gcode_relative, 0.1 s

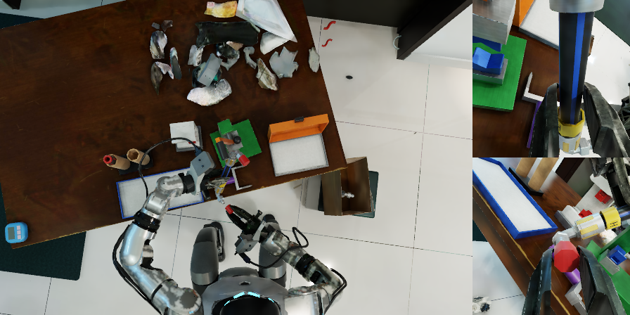R 217 22 77, 64 77 1, 63 -53 56, 19. L 319 34 137, 18 -87 -45, -84 -37 39, 18. Camera 261 5 1189, 10 -1 -99, -5 -100 0

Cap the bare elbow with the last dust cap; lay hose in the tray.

T1 G91 G1 X0.4 Y1.4 Z-0.2 A-0.3 B0.3 C-0.5 S0.0
T2 G91 G1 X0.0 Y0.0 Z0.0 A0.0 B0.0 C0.0 S0.0
